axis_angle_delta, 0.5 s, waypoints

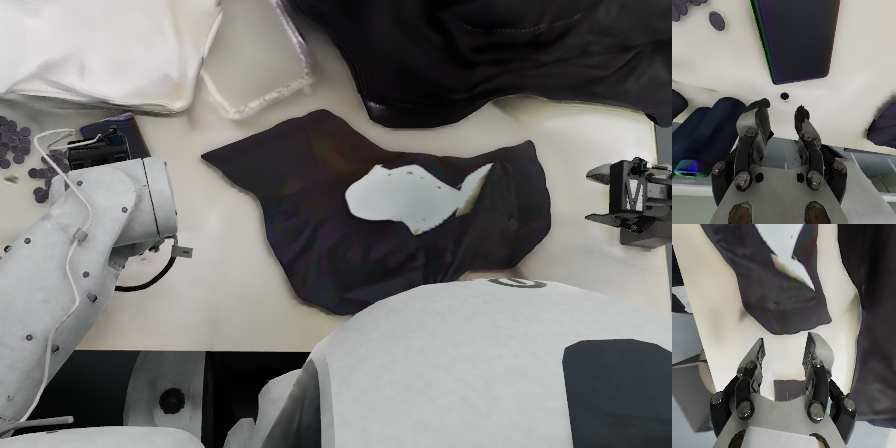R 284 -393 144, 11 45 -89, 99 -10 7, 55. L 221 258 52, 0 0 -100, 24 -97 0, 31. Camera 110 203 858, 17 -26 -95, -3 -96 26

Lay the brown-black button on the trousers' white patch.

right position: 0.3 -3.8 0.5; rotation: 0.10 -0.26 0.96 4.3; gripper: 6.0
left position: 0.0 0.0 0.0; gripper: 3.1
